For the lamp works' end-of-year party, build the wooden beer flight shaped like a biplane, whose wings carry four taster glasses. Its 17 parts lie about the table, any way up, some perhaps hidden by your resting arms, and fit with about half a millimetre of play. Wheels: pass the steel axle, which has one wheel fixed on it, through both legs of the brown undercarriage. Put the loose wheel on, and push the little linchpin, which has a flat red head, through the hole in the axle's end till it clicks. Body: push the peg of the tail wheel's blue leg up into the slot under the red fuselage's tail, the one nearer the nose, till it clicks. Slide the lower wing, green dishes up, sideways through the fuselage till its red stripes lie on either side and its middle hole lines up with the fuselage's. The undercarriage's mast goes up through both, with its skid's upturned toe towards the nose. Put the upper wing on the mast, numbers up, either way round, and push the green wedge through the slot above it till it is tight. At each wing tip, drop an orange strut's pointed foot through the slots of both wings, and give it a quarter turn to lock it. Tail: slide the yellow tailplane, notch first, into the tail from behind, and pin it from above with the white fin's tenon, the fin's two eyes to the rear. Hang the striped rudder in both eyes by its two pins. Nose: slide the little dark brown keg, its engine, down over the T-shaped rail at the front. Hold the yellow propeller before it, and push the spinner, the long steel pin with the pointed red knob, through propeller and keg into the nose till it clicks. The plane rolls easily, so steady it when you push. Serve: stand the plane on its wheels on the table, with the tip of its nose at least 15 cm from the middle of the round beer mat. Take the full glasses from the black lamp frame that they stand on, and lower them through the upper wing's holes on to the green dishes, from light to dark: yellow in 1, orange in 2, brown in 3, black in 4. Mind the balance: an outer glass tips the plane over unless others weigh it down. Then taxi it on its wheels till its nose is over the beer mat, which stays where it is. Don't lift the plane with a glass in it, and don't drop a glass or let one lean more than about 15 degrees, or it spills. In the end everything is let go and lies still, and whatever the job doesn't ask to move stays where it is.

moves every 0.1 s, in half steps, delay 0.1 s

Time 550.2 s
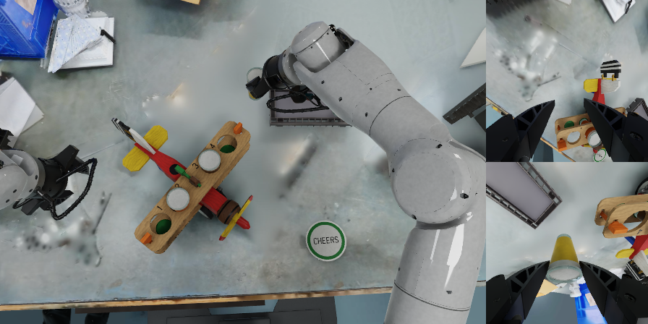C570 R494700371453585526443493418052e565624288 L413702315511596525559474576059e399604227

R356404350500442502490e484446473
R349394277502420494490e481432459
R379408333504442500490e482446467
R430442347505450492490e486458469
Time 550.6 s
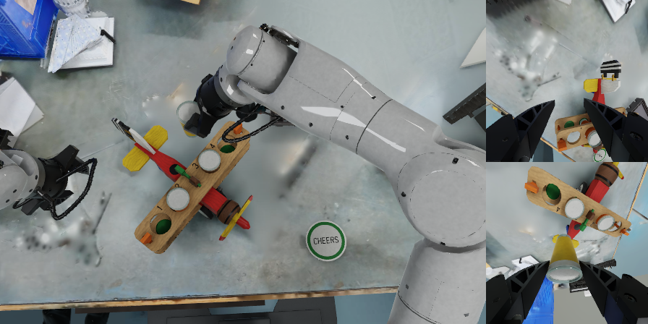C570 R467679337446584505482495402052e561612281 L413702315511596525559474576059e399604227

R451456334507446484490e486458467
R450454356507454490490e486462469
R486488443504482494490e495486488
R501504488
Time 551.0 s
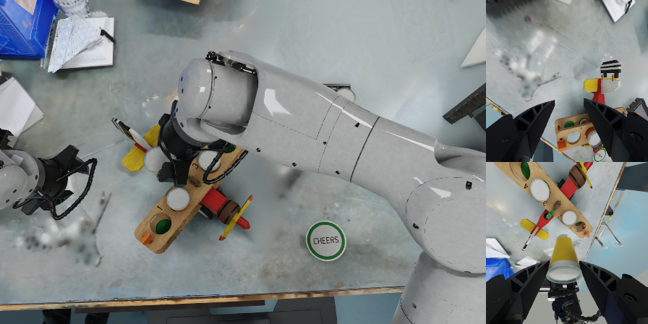C570 R460673313453588495509499400052e559606276 L413702315511596525559474576059e399604227

hold
hold
hold
R494508498500494500490e494506506
R477528490502478502490e481520521
